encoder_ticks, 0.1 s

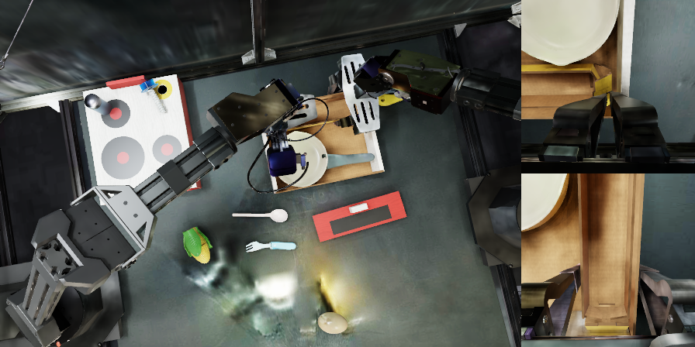R joints -45 21 15 10 45 126, 293 -141 22, 1 19 -98, 100 2 1, 50. L joints 30 44 -32 4 76 119, 290 3 52, 7 0 -100, 0 100 0, 0. Camera 131 54 767, 7 -2 -100, -19 -98 0
1532,2289,2218,2160,2562,3484,50,2391,2546,1683,2093,2910,3397,0

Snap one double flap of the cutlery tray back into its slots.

1525,2304,2218,2157,2561,3484,45,2391,2548,1694,2093,2895,3396,0
